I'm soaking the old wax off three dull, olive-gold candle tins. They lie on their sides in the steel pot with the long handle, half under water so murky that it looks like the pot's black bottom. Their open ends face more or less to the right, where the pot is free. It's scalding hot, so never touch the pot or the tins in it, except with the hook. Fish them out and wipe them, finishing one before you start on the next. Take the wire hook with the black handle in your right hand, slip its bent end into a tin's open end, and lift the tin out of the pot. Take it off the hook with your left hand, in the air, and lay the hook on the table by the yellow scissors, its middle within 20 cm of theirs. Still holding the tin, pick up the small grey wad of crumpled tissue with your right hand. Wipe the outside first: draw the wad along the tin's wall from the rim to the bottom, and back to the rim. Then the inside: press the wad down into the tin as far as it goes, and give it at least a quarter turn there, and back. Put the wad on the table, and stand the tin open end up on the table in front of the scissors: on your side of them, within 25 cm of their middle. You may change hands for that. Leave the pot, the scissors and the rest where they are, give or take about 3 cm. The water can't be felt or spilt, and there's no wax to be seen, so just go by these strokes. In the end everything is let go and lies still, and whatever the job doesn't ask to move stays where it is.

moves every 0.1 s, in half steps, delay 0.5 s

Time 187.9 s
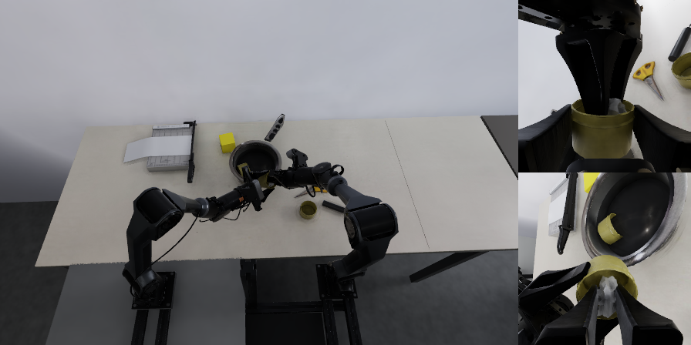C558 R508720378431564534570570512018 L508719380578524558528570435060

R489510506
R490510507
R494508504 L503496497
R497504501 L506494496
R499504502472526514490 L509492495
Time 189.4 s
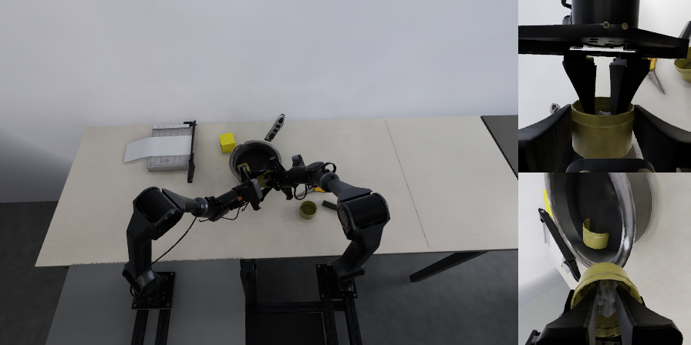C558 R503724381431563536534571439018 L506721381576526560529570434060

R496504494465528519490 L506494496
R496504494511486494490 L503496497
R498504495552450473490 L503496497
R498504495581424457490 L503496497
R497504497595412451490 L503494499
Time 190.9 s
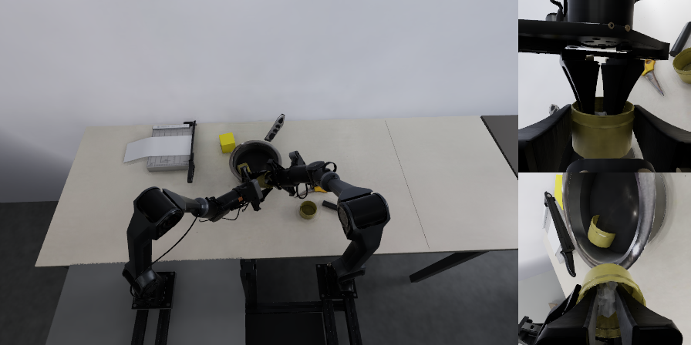C558 R503723382430563535557578473018 L507721381576525560528570434060

R495504491503494497490 L502496501
R497504492503496497490 L502496501
R497504492 L502496501
R497504492 L502496501
R496504494 L502496501
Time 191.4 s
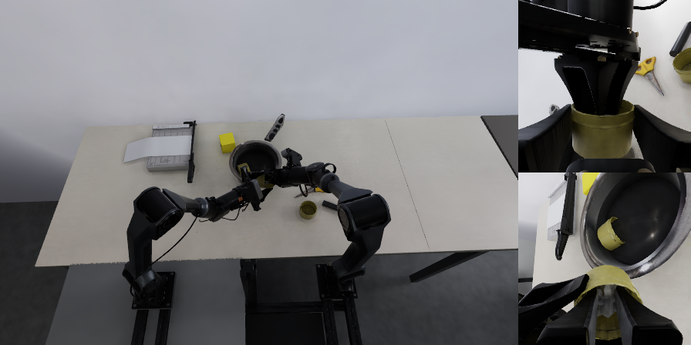C558 R504723382430563535570571511018 L507721381576525560528570434060

R496504494 L502496501
R494504493
R496504494
R496504494
R494504493
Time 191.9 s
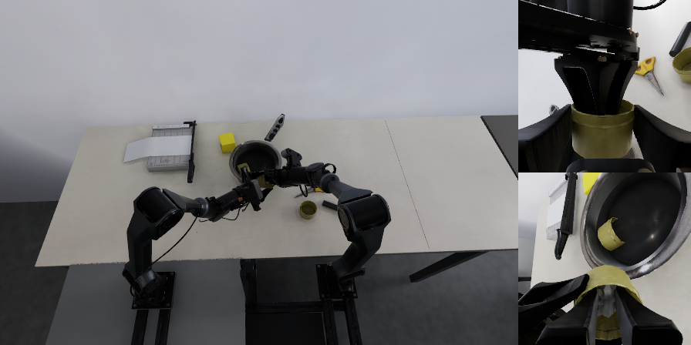C558 R504723382431563535570570513018 L507721381576525560528570434060

R496504494
R511490485
R526476477
R543460467
R554452458 L492506503
R545462463498494499490 L482518510494494504490
R560474470506494487490 L472534518490490507490
R573484474514492478490 L469540521490490508490
R564490479516492479490 L473538516490490508490
R567508487512492474490 L499542493480494506490
R575524494507490470490 L529542465471500500490
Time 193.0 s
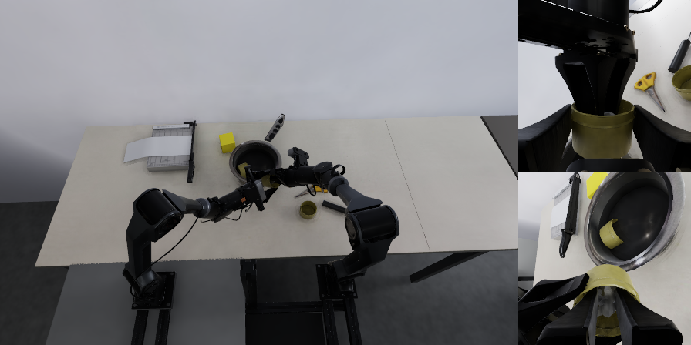C558 R510717379431562536570570513018 L512715378581519556528572436060

R580532499503490469490 L547534449469504497490
R583536500502488466490 L562528440468508494490
R583536505500486465490 L568520441468506492490
R583538505500486467490 L567518445470506493490
R583538505497484468490 L568518443470504493490
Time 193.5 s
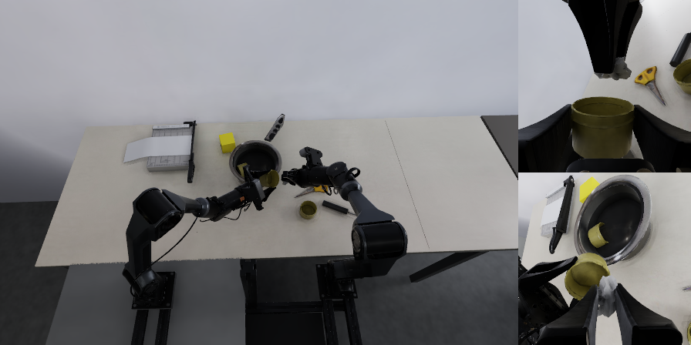C558 R522715377437567539577560520018 L510718379578523558528569434060

R583540505495484467490 L568518443468504492490
R582538504492484468490 L568518443468504492490
R583538505492482468490 L568518441468504494490
R584538503490482469490 L569518439468502494490
R582536502490482469490 L567518438469502495490
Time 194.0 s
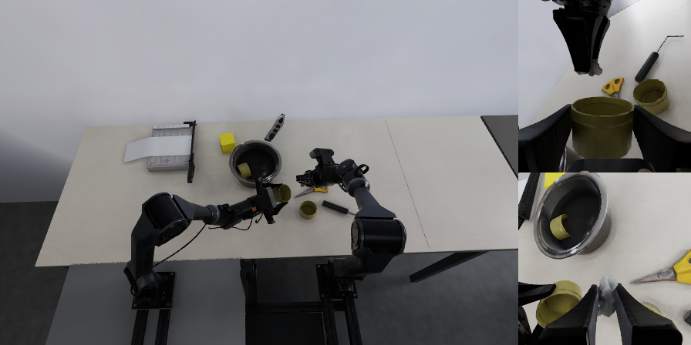C558 R538721379451579537587542526018 L521724367581532549527553420060

R582536502489480471490 L567520438468500494490
R582536502489480471490 L567520438468500494490
R582536502488480473490 L567518440468500494490
R584536503486478472490 L562530445469498497490
R587536502485476471490 L555542450467496500490
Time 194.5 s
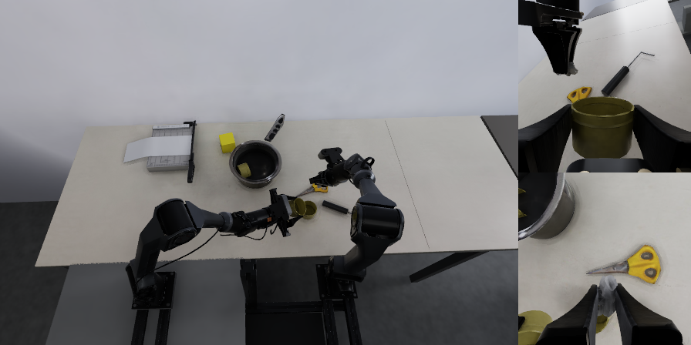C558 R554728382465589530591525533018 L534728355583539540527534410060

R579532500486478474490 L545544459471496502490
R581534499483476475490 L528548473477496503490
R583538500483476475490 L516550485486496502490
R573534498484478477490 L510542493491496500490
R562546495479474479490 L509522495
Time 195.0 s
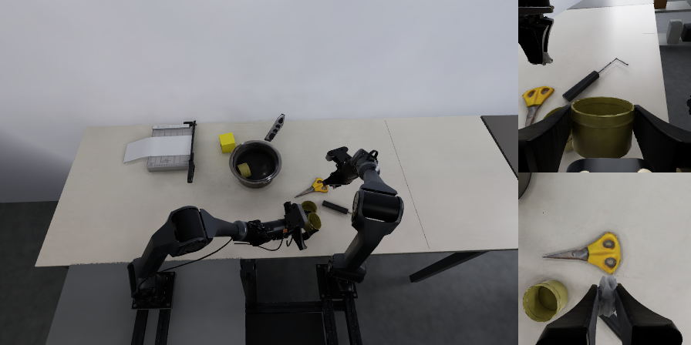C558 R570735384478595520590511542017 L547734344584544532529513405060

R553556493474468480490 L511500496
R537562490479474484490 L514488498501502494490
R523562488485482489490 L512488497
R510538492492490494490 L512494497
R507520494497494497490 L512498497
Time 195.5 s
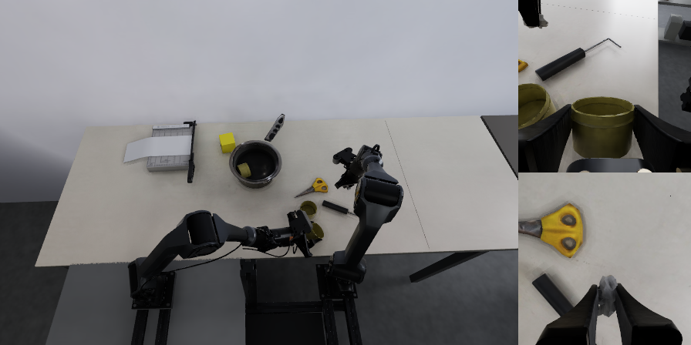C558 R584743386492599509584502555017 L549745340581552528532501405060

R505506494499494497533 L508500497502502496514
R503502493499494497533 L502500495
R504502491496496498526 L492506490
R502502490496496498506 L482510487503502499491
R500472489501492492500 L478516486
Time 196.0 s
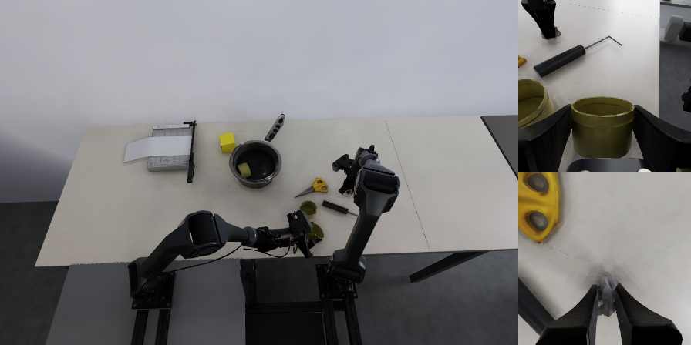C558 R589753386498600498577503564017 L550746340581551528533500406060

R496442489506488487500 L480516486502502501504
R495426491509488484500 L486510487501502498507
R477434479505482485500 L492504490501502498512
R458452457496478485500 L497500492501502498508
R458470452492482490500 L499500493500502500505
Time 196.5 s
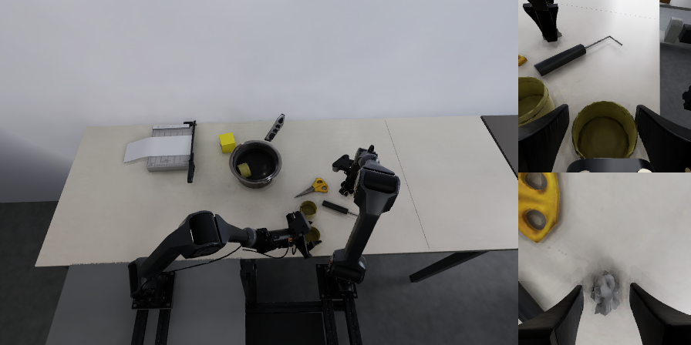C558 R590754386499600498576502565049 L549747340582550529533500406067

R460482453491482491507 L477480487502496501500
R462490457491482491507 L453462483501490503500
R461492456489480491500 L438446481501486503500
R461496456487480490500 L431446497501484503500
R462498457487480490500 L423456509503482503500
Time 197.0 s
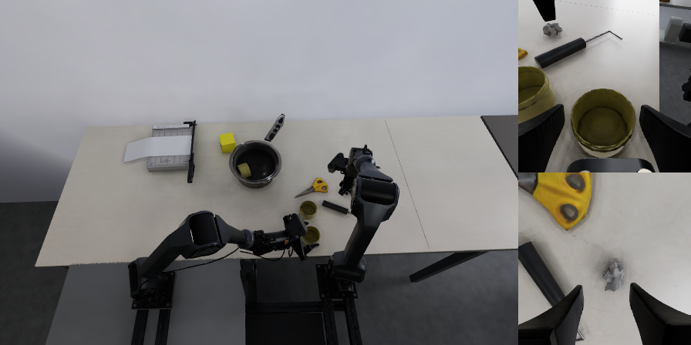C558 R585743382509600502566493575049 L547749339582550529533500406079

R466498458489480491500 L417468518502482505500
R476514470487484490500 L415474523502482505500
R486530478486488492500 L416476530500482504500
R492544483486492492500 L416478535500482504500
R498536486489496495500 L415480538502482505506
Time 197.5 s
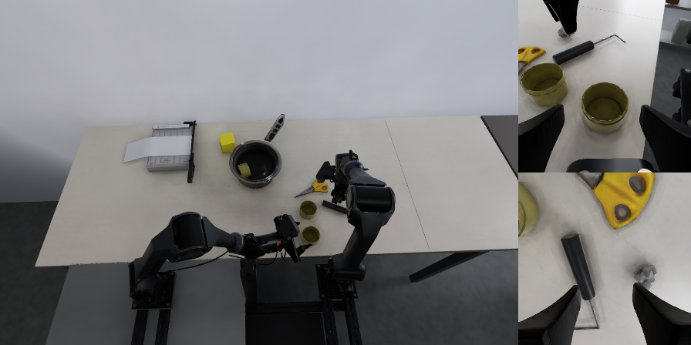C558 R577743374515599496553496585056 L537741337579551535540500409079

R499520493493500497500 L413482537502482505506
R500506500 L414482536502482505500
L414482536500482504500
R501500503 L414484536500482504500
R502498505 L412486535499482506500
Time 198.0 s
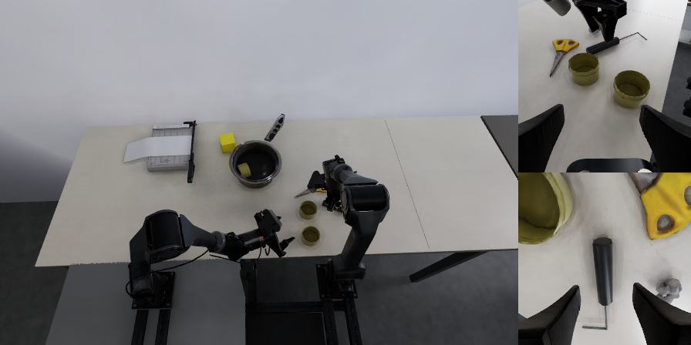C558 R572747368521597489542501591056 L520736341572554544551502414080

R502498505 L411488532499482508500
R500498504 L410490530499482508500
L410490530499482508500
L410492530499482508506
L413492529499484508506
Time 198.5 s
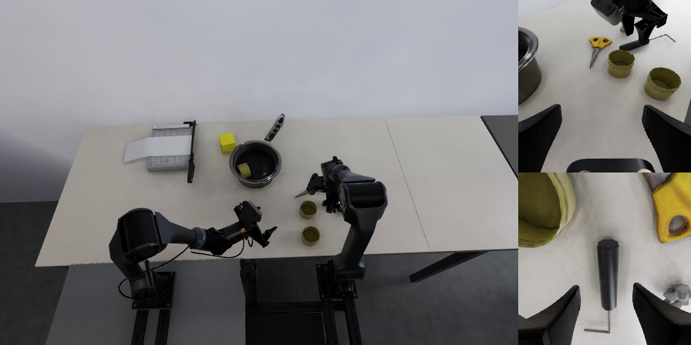C558 R572749368522597487542503591056 L504731348565554553561503421084

L413492529497484507500
L412492526497484507500
L412492526496484509500
L414492525498486510500
L414492525498486510505
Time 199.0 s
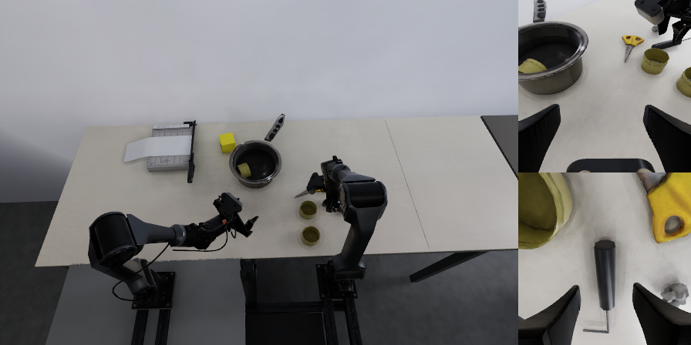C558 R572749368522597488542502591056 L486727355556555562571506430088

L414492525497484507505
L420494521497486507500
L444498512497492507500
L455500508497494507500
L457500507498494505500
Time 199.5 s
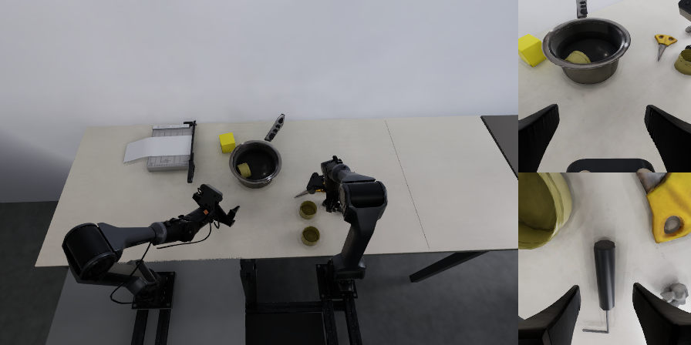C558 R572749368522597488542502591056 L469723362545557568580507441091

L459500508498496505500
L464500506498496505500
L472502503497496503500
L478502501
L479502502497498503500
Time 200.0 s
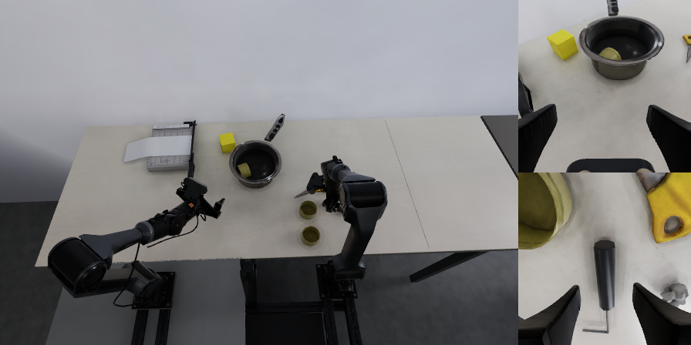C558 R572749368522597488542502591056 L456721367537559572585509449094

L479502502
L479502502497498503500
L481500503
L488498501
L493500501
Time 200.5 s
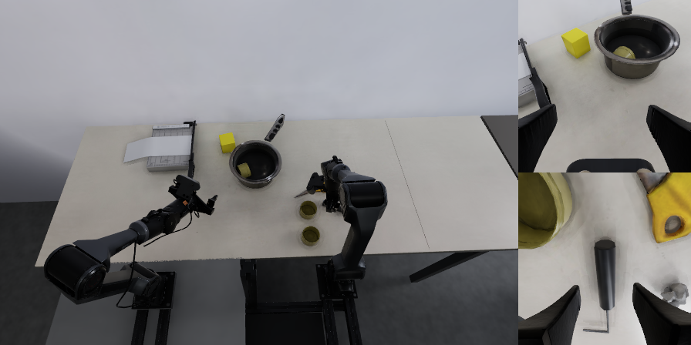C558 R572749368522597488542502591056 L450720369533559573587511452094

hold
hold
hold
hold
hold
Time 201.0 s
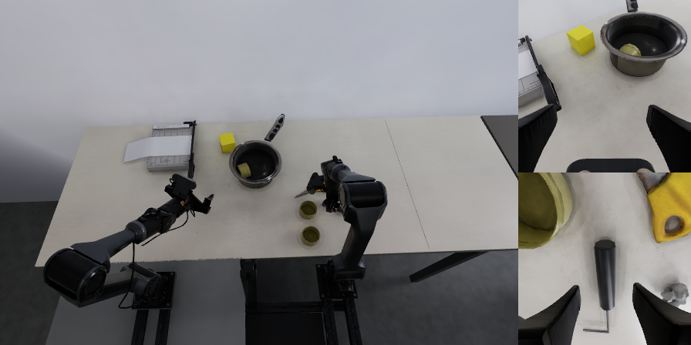C558 R572749368522597488542502591056 L447720370532560573587511453094

hold
hold
L501496503
hold
hold
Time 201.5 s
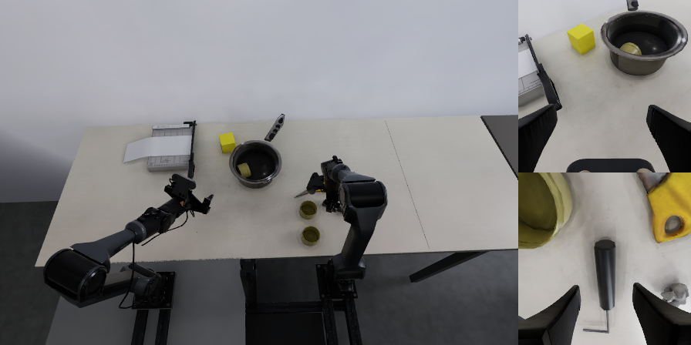C558 R572749368522597488542502591056 L446720370532561573587511453094

hold
hold
R500514500
R500526500
R500538500502498501496
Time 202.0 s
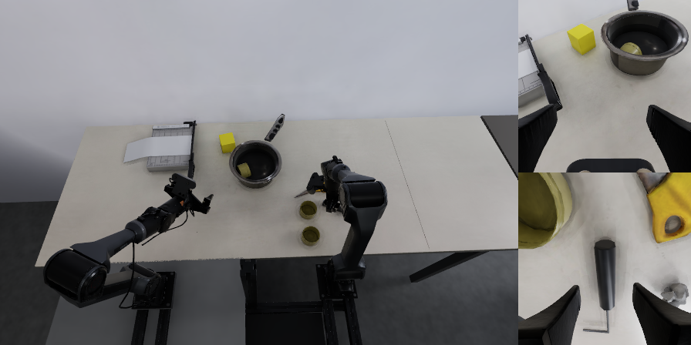C558 R572749368522597488542502591056 L446720370532561573587511453094

R500542500
R500532500
R500518500
R500508500
R499504497
R499504497
R499504497
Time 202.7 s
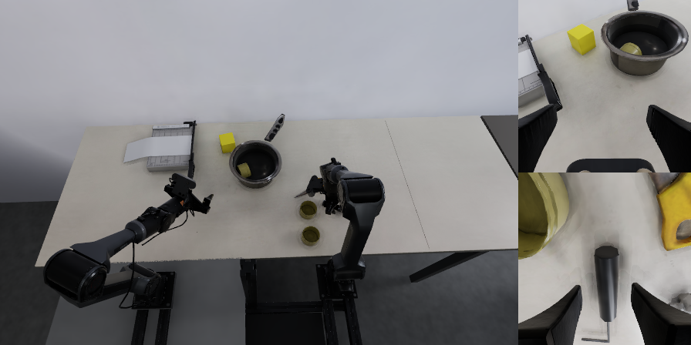C558 R572754368522597487542503591052 L446720370532561573587511453094

R501504498500500500460
R500502500500500500460
R500502500500500500461
R500502500500500500478
R500500500500500500478
R500500500500500500478
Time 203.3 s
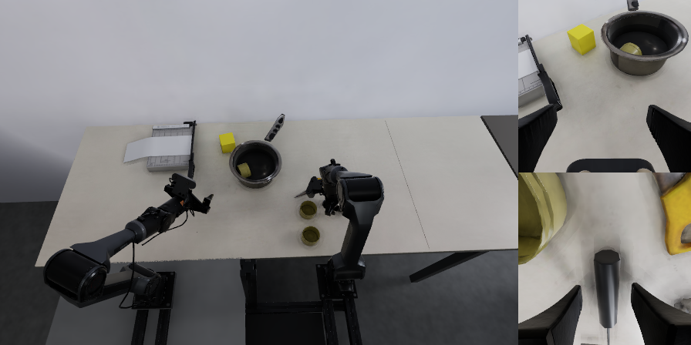C558 R572755368522597487542503591045 L446720370532561573587511453094

R500476500511510500490
R499450502522520499490
R492426507534528502490
R486412516540530503490
R470410524541528506490
R456412530542528508490
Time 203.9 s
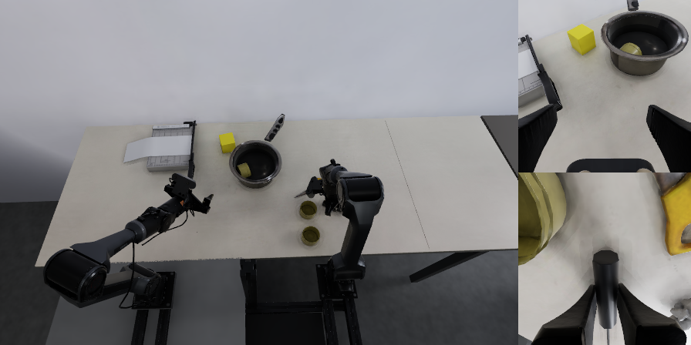C558 R572755368522597487542502591022 L446720370532561573587511453094

R438414540541526512490
R423416549541526516490
R415414556539526520490
R413414557538528522490
R414414555537528525490
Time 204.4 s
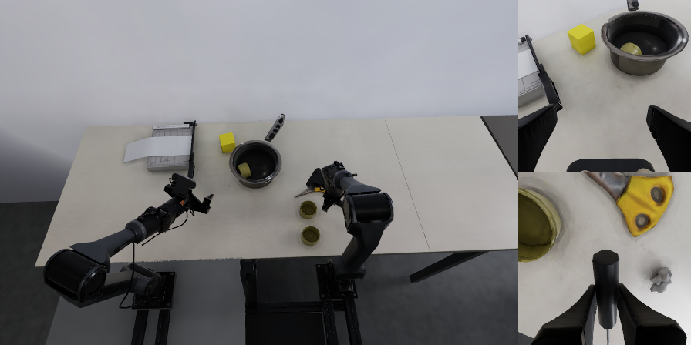C558 R570743370520598504556485582022 L446720370532561573587511453094

R414414554533530528490
R417414553531530529490
R417414553529530533490
R420418552526528534490
R421422550524528535490
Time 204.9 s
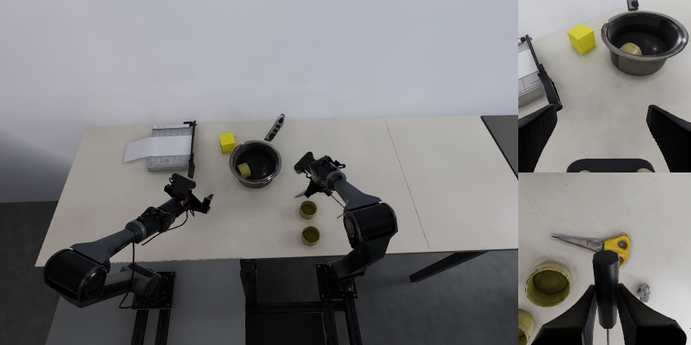C558 R553728380513595528572472564022 L446720370532561573587511453094

R421426548521528536490
R421428548518530537490
R422428546516530538490
R424428547516528538490
R449448530512520527490
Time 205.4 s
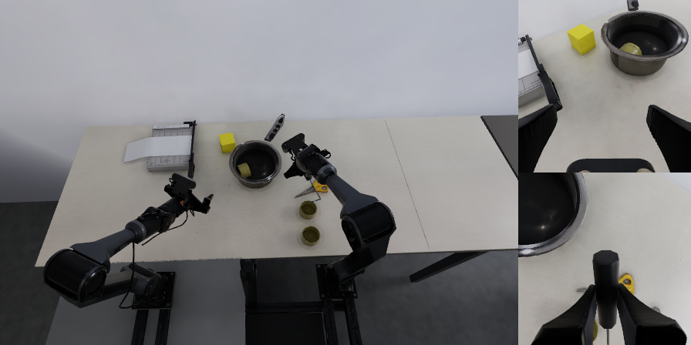C558 R538715389502590544586476544022 L446720370532561573587511453094

R476466515507510514490
R493480506505504504490
R499484506
R500484504
R500482504
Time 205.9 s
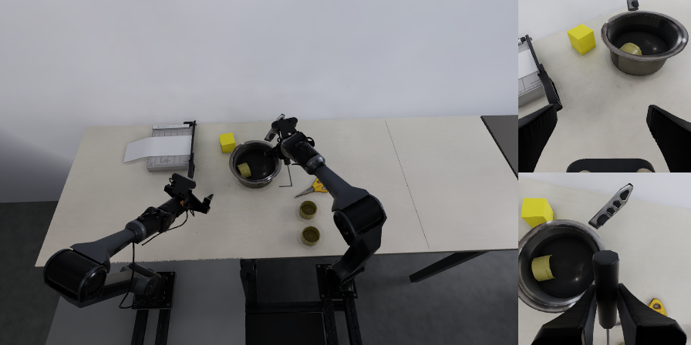C558 R520703400490582556597497522022 L446720370532561573587511453094

R498484504
R499488502
R500494500
hold
hold
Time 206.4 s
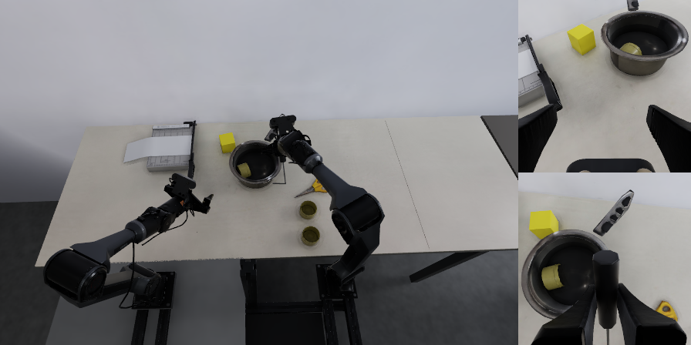C558 R518701401489581557598500519022 L446720370532561573587511453094

R479496521505492504490
R457494542508486506490
R438494560513478506490
R447498550510482507490
R444500551512482508490
R440498556516482509490
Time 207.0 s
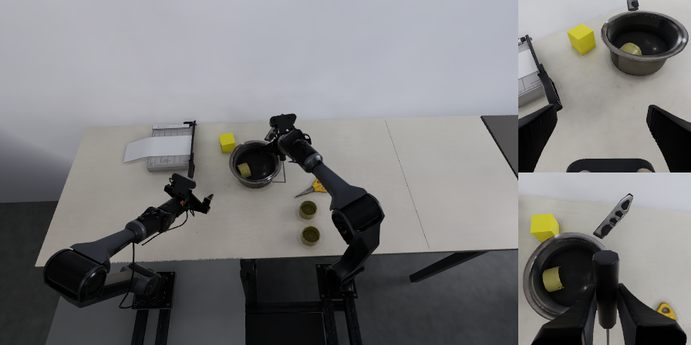C558 R518700402489581558598500519022 L446720370532561573587511453094

R431496565518478508490
R444496551515482507490
R445506550515484507490
R441516552515484507490
R433522560516484507490
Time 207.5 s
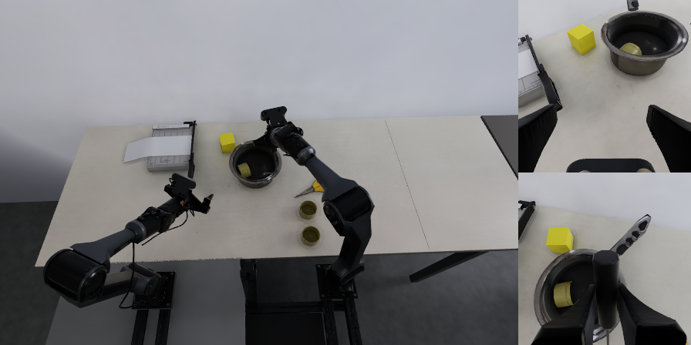C558 R509699411480576562596501529022 L446720370532561573587511453094

R452548544510488507490
R470568524506492505490
R484582510503496503490
R491568505
R494556504
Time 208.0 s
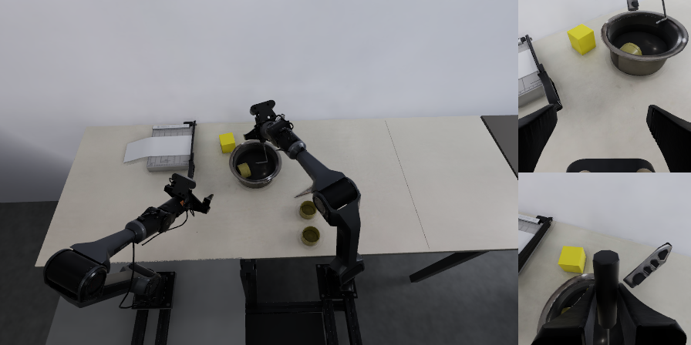C558 R498701422471570566592501539022 L446720370532561573587511453094

R494546504
R471530491
R446518478
R429510468 L520494509500510511500
R420504464 L541486521500522520500
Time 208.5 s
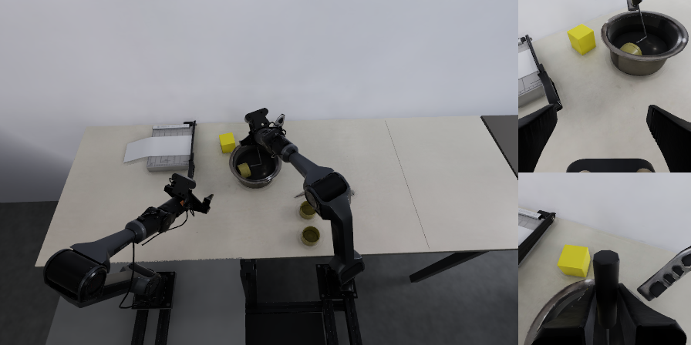C558 R494714426468568566590501543022 L446720370532561573587511453094

R449496477 L555482529502532529500
R476490489 L559486529500536533500
R495478498 L558490526500536535500
R497468501 L559490525501536536500
R496456498 L557490524504534539500
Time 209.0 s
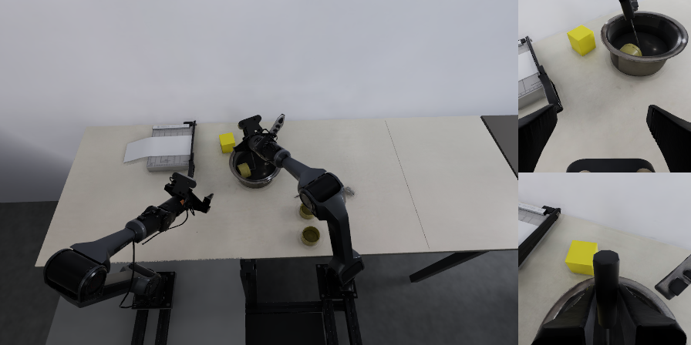C558 R486718423467567567590501544022 L447719371532561572586513451094

R495446498 L557490526506530540500
R497426497 L548492524508524536500
R499410497 L543496522508520532500
R501400498 L538498517507518527500
R507398499503500503490 L538496517507518527500
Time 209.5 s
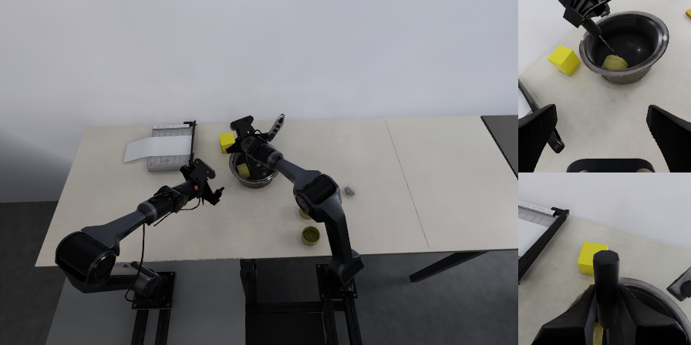C558 R481716421468567567590499544022 L459714378535567566568531433094

R516400498503502503490 L539494520508518530500
R520410500 L536496518509516528500
R541426501507516503490 L541494521514516533500
R561438501513530506490 L548492524516516538500
R577448504516540507490 L553488528519516540500
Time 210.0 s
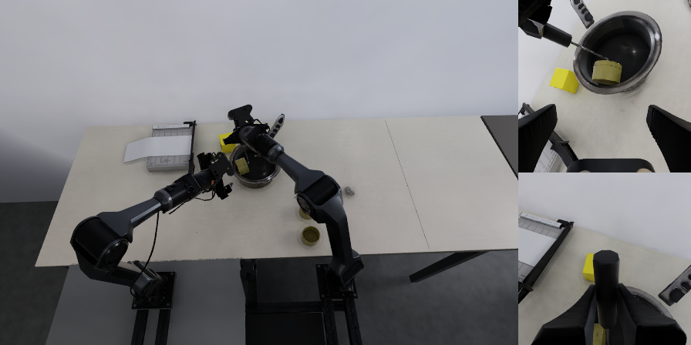C558 R481702421468567567590500543022 L468711383530570565547548426094

R583456505519544506490 L554486531523514541500
R582458502520542505490 L553490533526512540500
R581460501520542505490 L552494535526510540500
R581460499520542505490 L552498536526506540500
R577462500520540505490 L546500534527504538500
